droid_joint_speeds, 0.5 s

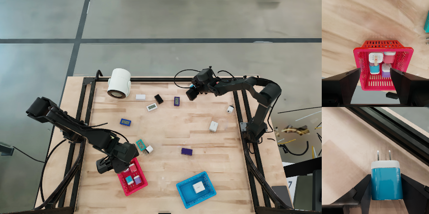R joints -48 106 47 9 -1 0, 314 -179 16, 47 43 -77, 67 -74 -1, 28. L joints -24 85 55 -44 13 38, -156 200 90, -30 -15 -94, 45 -89 0, 53. Camera -292 21 1027, 43 0 -91, 0 -100 0

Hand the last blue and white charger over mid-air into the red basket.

[0.00, -0.15, 0.08, -0.23, -0.01, -0.01, 1.00, 0.00, 0.00, 0.00, 0.00, 0.00, 0.00, 0.33]
